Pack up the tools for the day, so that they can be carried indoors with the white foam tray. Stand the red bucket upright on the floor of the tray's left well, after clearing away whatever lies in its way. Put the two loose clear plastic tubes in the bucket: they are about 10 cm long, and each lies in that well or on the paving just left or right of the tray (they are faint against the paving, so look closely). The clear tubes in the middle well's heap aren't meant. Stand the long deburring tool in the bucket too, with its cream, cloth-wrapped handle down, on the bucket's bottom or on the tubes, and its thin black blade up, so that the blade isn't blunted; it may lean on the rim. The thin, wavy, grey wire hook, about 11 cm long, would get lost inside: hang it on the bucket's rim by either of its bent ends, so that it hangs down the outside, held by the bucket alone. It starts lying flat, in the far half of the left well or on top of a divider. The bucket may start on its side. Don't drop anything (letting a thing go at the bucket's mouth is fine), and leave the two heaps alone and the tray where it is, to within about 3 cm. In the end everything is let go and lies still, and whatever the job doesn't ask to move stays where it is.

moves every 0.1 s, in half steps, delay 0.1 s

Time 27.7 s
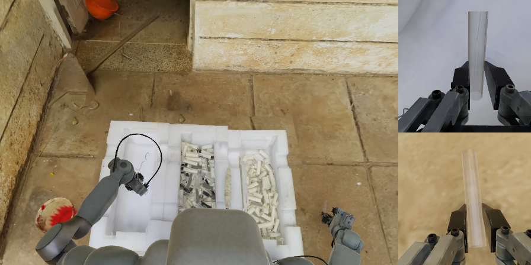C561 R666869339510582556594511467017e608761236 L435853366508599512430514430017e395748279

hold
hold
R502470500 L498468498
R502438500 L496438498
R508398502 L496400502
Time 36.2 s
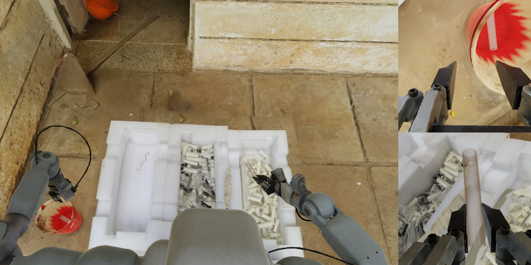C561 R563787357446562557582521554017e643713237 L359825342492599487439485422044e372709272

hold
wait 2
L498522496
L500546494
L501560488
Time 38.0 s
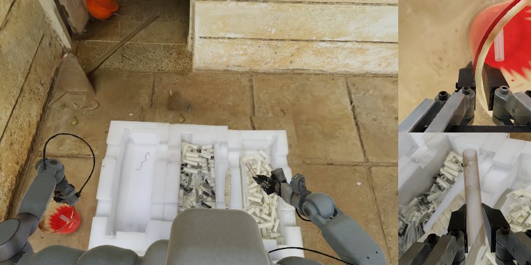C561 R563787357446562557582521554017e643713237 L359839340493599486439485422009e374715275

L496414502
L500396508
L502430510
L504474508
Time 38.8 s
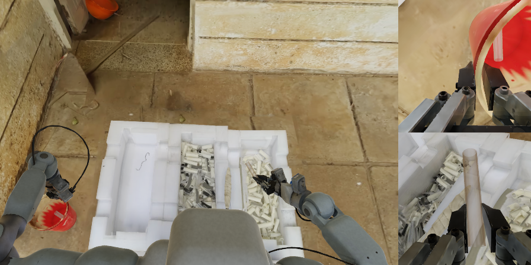C561 R563787357446562557582521554017e643713237 L359822340492599487439485422009e371706271

hold
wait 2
R482500503502496500490 L512474509
R464502506504492500490 L523446519
R468502505504494502490 L521454521
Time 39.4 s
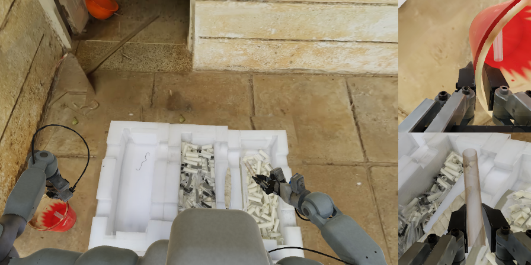C561 R560788358445562556580520556017e643715238 L361818341492599485439484422009e371705271

R470500505504496502490 L519454521504500498492
R464502508504494500490e495522518 L525446517
R456502508504492500490e493526522 L527432527504498500492
R468502507504494500490 L523452521
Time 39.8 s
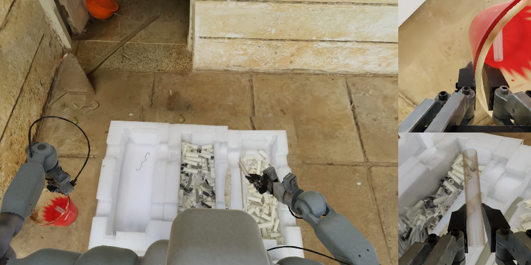C561 R553788359443560556578518560017e641721240 L365807345493599487440485421009e370703270

R468502505504496500490 L525454519
R462504508506494500490 L533446518502500498492
R454502508506492500490 L541436528
R468502505e495514520 L527454521
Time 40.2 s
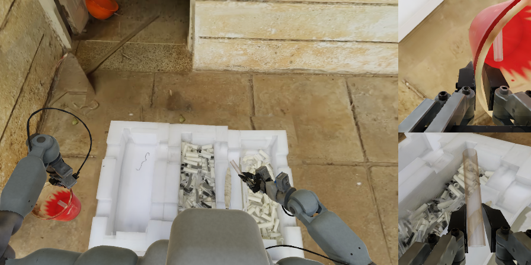C561 R547788360441558556576516564017e639726243 L370799348494599487440486421009e370702271

R466504506504496500490e495514520 L535462518
R458506508506494500490 L551460518502498498492
R450504506504492502490 L559458523e499474516
R444504505504492500490 L559466517
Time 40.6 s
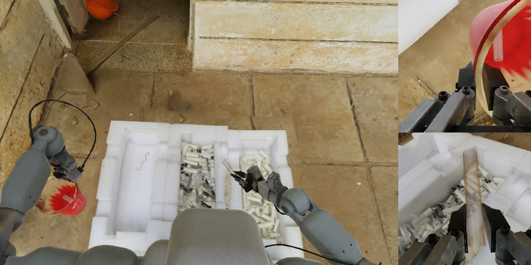C561 R539788361438556555573514567017e637731246 L378791352495599489441488420009e370700273

R434506503504490500490 L561472513500498502492
R426508499504488502490 L571480511
R428508499504488502490e478532535 L573484513500498500492
R430510493500490502490e480528535 L575490511500496500492
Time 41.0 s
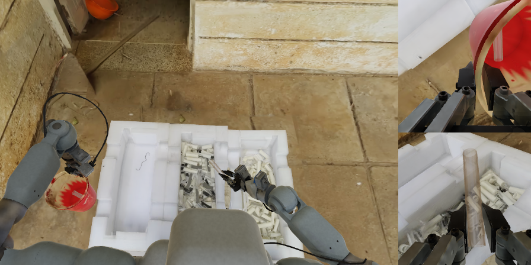C561 R526789362434554552567512573017e632739251 L391786355495599489443488419009e371695278

R430510491500490502490 L573492511502494500492
R429512487500490502490 L574496509500492500492
R429512483498490502490 L576498508500490500492
R429512481496490502490 L577500510500490500492
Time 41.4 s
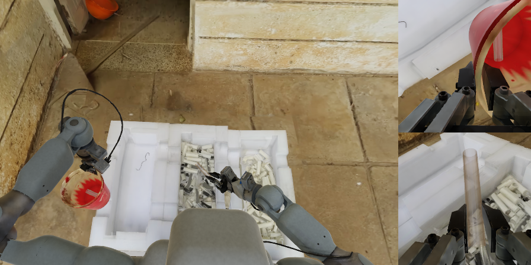C561 R511791359430553548562512577017e627745257 L405784357496599489448488415009e373694284

R431512483496490502490e476520537 L574502509500490498492
R431512481498490502490e478518539 L574504509500488498492
R431512483498490502490 L574504509500486500492
R457508488498494500490 L576506508500486500492e520490547
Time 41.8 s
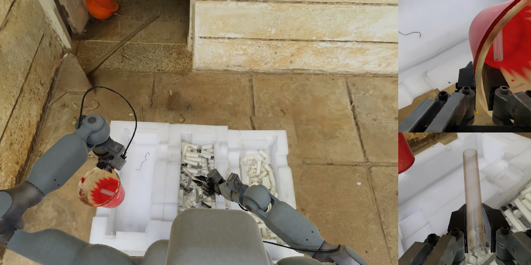C561 R495793355425552541555515582017e622750264 L421785359497599489458488410009e376694293

R488506499 L574510509500486500492e522486547
R502504502e513484517 L562524509500488500492
Re515480521 L558536507500490500492
L540556502498492500492
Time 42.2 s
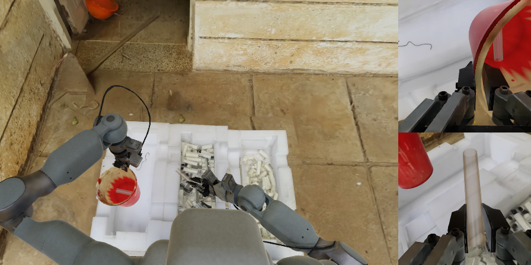C561 R494794355425553540555515582017e621751267 L434789362498599489467489406009e380694301

L524568499
L506574496e513508519
Re513482519 L502576496e513506517
Re515478521 L496574498
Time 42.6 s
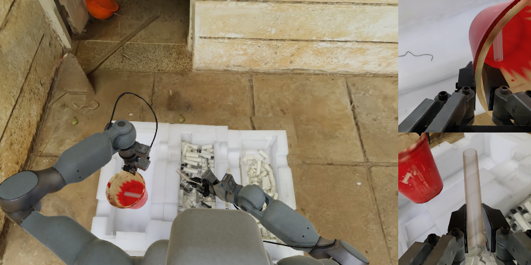C561 R494794354425553540555516582017e622749268 L438802362499599488468489406009e384697306

L498568498
L498546494
L500538496
Re511482518 L500538500
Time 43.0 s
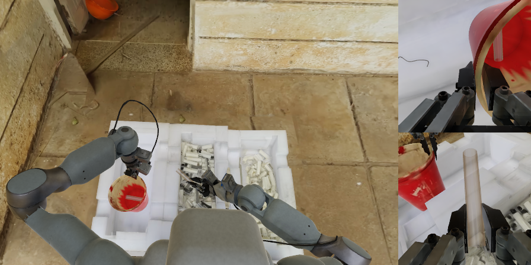C561 R494794355425553540555515582017e623747270 L438812362499599488469488406009e386700308

Re513478519 L500538498
L498532498
L500522498
L500518498
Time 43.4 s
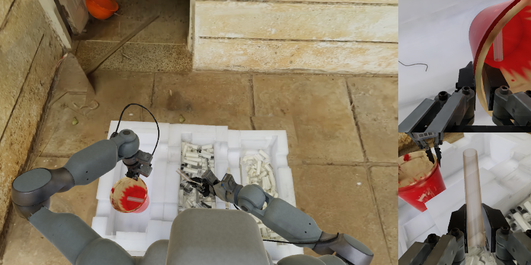C561 R494794355425553540555515582017e624745272 L438818362499599488469488406009e387702309

L500516500
Re511482518 L500516500
Re511480518 L500514498
L500514498
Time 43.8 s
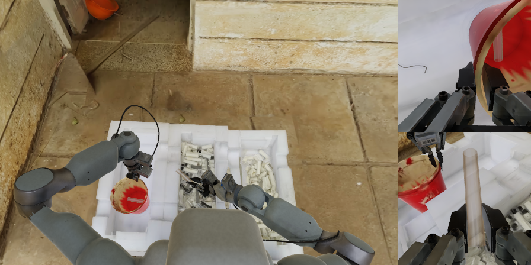C561 R494794355425553540555515582017e625744273 L438821362499599488469488406009e387703310

L500514500
L500512500
L500508500
Re504490510 L500504498
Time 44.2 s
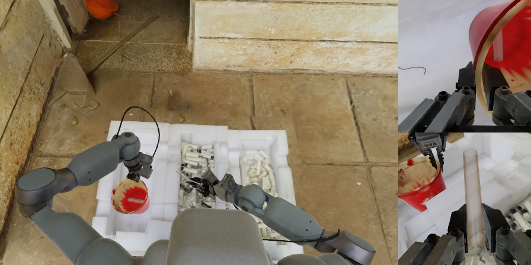C561 R494794355425553540555515582017e626743274 L437823362499599488469488406009e388704310

Re504490508 L500502500500500500522
L500502500500500500522
L500502498502500500518
L502502498500500500506
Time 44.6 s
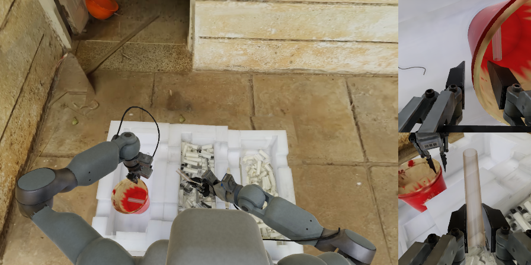C561 R494794355425553540555515582017e626742275 L438823362499599488469489406029e388704310

Le502492504
hold
hold
hold
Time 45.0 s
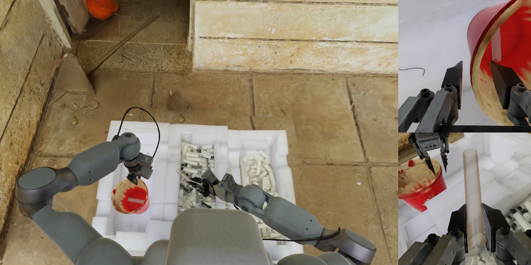C561 R494794355425553540555515582017e626742275 L438823361499599488469488406030e388703311

hold
hold
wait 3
R482502501 L500470504
R462504500500498500490 L500440506
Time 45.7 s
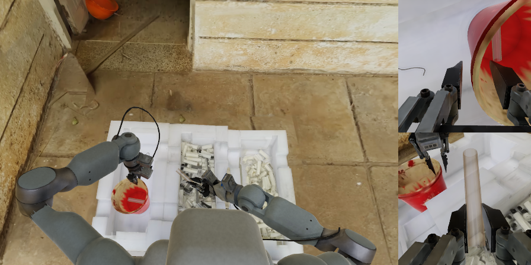C561 R494794355425553540555515582017e626743275 L437822361499599488469488406030e388703311

R468502497 L502452506
R472504499502496498490 L504452504
R466508500 L502440498
R452506496500496498490e474512533 L502422506
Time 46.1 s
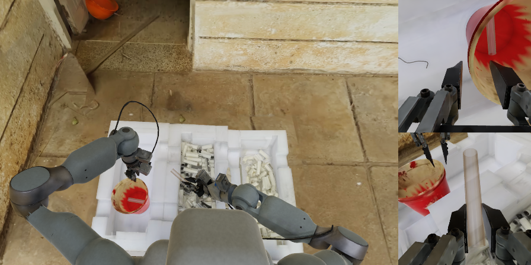C561 R486795355425553539553514583017e621746279 L437810362498599487469487406030e386698309

R470506497e485500531 L504446504
R466506500502496498490 L501450514504506500500
R452508498502496498490 L497442520504514502500
R452506496 L497446524506514502500
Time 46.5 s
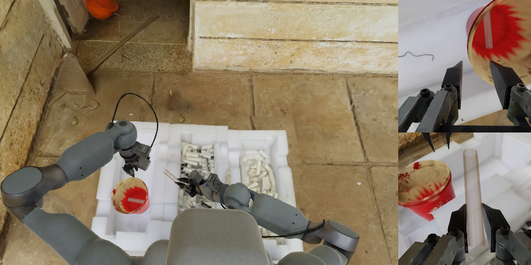C561 R478796354425554537551514585017e616748285 L437799365498599489465489407030e385694308

R448508498500494498490 L496478536508522502500
R440512499502494496490e456510544 L490506547508532504500e515480521
R426508495502494496490e448510550 L489520557510536506506e521482529
R428512495502494496490 L485526557512536505506
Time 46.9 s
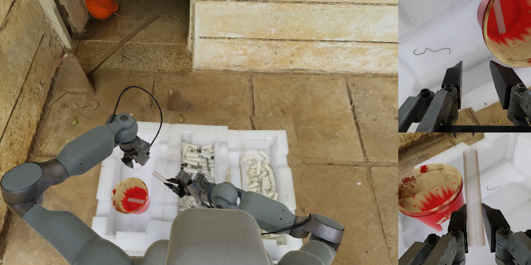C561 R467797354424555535549512586017e608751290 L437797372495600495449493414031e386691310

R428512495502492496490 L485530555510536506507
R432516495502492496490 L486532553510536506500
R432514495502492496490 L488534553510536504500
R432518491502492494490e444494549 L488538547508536504500
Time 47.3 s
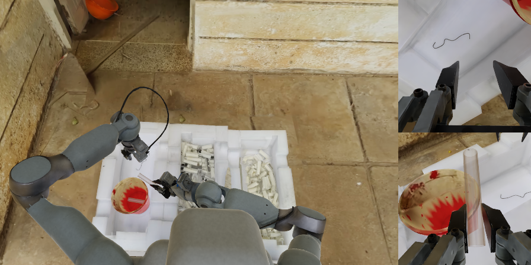C561 R453799352424556532545510589017e597754298 L435802384492600506428498431038e390691315

R433520489502490494490e444484555 L490540545506536504500
R435522485504486492490 L494540542506538504500
R449534472504480490490 L492542538506538504505
R460540460505476488490 L494546534504536504505
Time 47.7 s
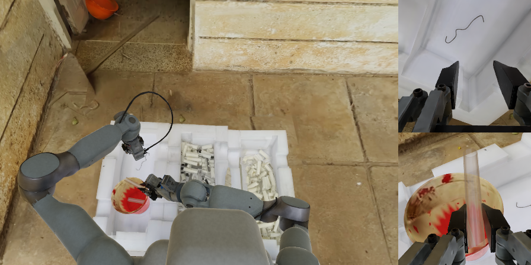C561 R439803349424559526537507593017e586752307 L434810394493599514412500453039e393693318

R475558469503482488490e468478536 L497550528502536502500
R477564477502486492490e467482530 L499550528502538502500e517530511
R484572493502492494490 L497552522500538502500e519530513
R484576503 L505554518500536500500
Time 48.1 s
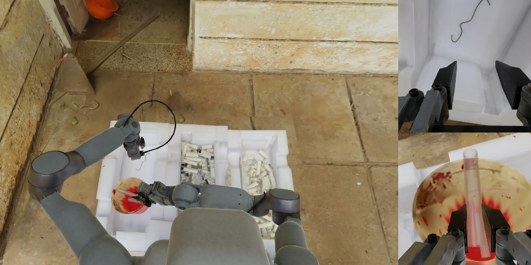C561 R433813343425563519526503596017e579749313 L434819400497598518402500480043e397698321

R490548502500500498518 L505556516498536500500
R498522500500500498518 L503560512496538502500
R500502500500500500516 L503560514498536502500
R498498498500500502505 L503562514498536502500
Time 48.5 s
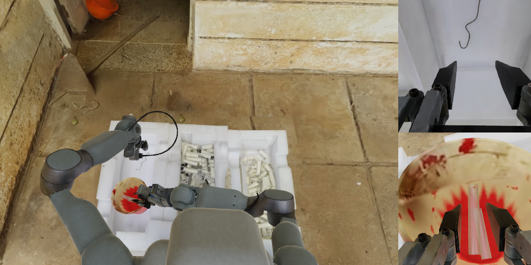C561 R432821344426564519526502597031e575751312 L437830404502598518400501508043e403702325

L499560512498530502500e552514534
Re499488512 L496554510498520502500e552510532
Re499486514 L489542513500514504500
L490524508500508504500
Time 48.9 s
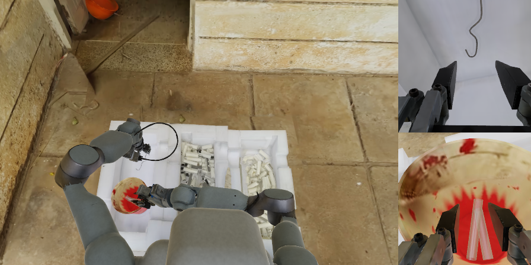C561 R432821344425564519526503596033e575750313 L439841406506599516404501528043e411706331

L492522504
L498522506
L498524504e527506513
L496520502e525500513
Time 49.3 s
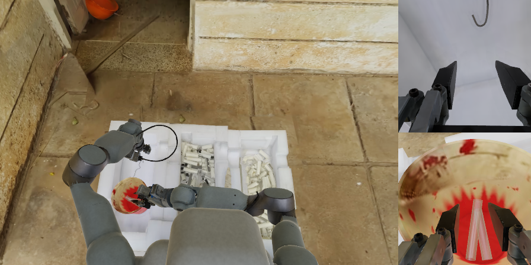C561 R432821343425564518526502597033e575749314 L438846408506599516404501530043e416709333

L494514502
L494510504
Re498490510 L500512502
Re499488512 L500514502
